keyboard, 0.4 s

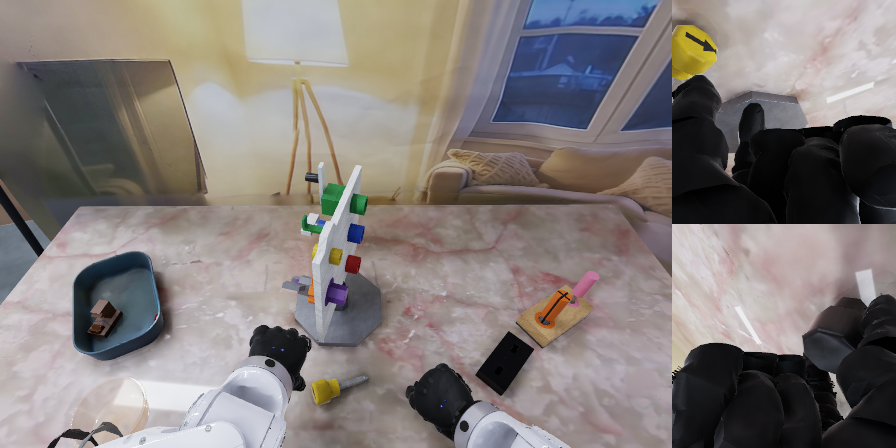R 174 691 228, 0 100 0, 31 0 -95, 33, tips -17 -127 181, -16 -175 184, -18 -134 104, -4 -136 98, 14 -135 95. L -61 615 261, 48 88 2, -20 9 98, 23, tips 12 137 193, 12 170 181, 1 131 108, 14 131 99, 30 132 94. Camera 720, 0 71 71, 100 0 0

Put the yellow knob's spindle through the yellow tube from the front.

R> x33 L> d9 f12 s2 q5 j9 z3
